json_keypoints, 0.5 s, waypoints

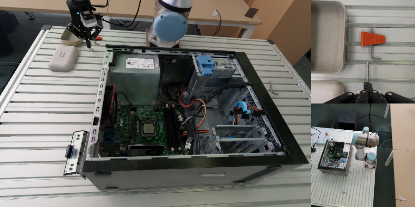R 325 106 37, 0 0 -100, -100 -1 0, 2. Camera 129 734 483, -12 -59 -80, -99 6 10
{"arm": {"points": [325.2, 106.1, 157.5, 336.0, 106.1, 37.4, 313.7, 105.9, 37.5]}}

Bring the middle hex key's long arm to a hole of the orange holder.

{"arm": {"points": [322.7, 97.0, 148.5, 332.2, 96.9, 28.4, 312.2, 96.8, 28.5]}}
